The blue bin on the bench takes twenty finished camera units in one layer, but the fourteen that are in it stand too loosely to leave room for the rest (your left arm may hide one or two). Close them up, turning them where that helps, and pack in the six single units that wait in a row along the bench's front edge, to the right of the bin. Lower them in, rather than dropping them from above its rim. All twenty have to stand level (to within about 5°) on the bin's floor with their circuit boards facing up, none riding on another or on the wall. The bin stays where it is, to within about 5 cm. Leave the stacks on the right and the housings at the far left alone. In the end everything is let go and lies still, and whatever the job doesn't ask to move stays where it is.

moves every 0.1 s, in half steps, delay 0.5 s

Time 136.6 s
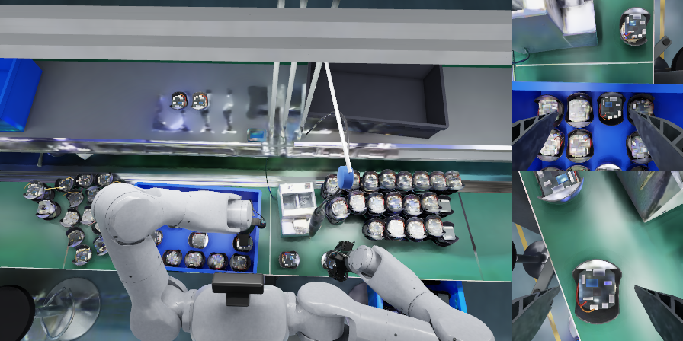C569 R568801269475596510539500592079e602678218 L491774295516599501495502400080e431651285

L551538455495502493500
L545550458495502493500e561536522
L542554459496502495500
L534556462497502497500
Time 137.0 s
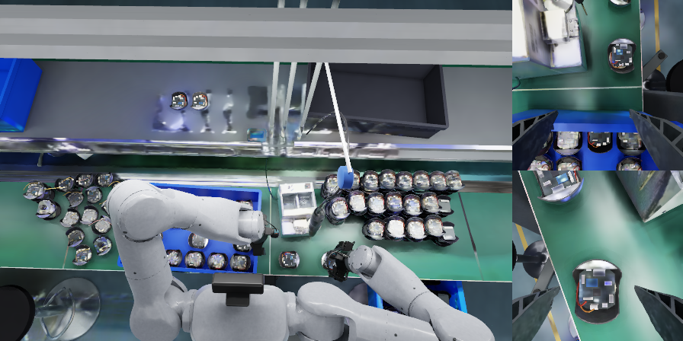C569 R568801269475596510539500592079e602678218 L504774287523597501495502400080e438653288

L537558463496500495500
L533556465496500495500
L519538473
L513530475e511542517
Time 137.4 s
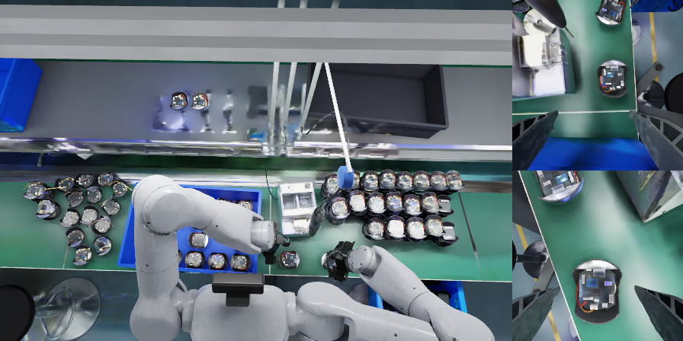C569 R568801269475596510539500592079e602678218 L515782281529596500494502400080e448659292

L516528481497500497500e507546521
L517528473494500496500
L511524478
L508520482
